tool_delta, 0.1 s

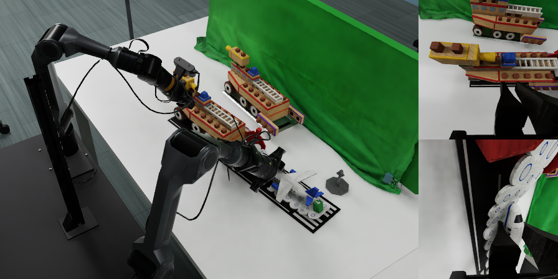R 200 961 907, 49 76 43, 57 -65 50, 34. L -65 846 1107, 44 82 38, 66 0 -75, 24. Camera 994, 0 67 74, 100 0 0

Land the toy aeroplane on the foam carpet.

R500500500500500500466 L500500500500500500501
